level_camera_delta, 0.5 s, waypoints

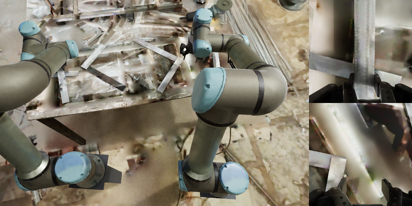R 210 936 657, 1 100 1, 94 0 -34, 64. L -524 963 605, 0 100 -1, 95 0 31, 36. Camera 1017, 1 92 39, 100 -1 0

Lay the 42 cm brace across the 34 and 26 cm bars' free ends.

R666500582498465501500 L697482530500496500464
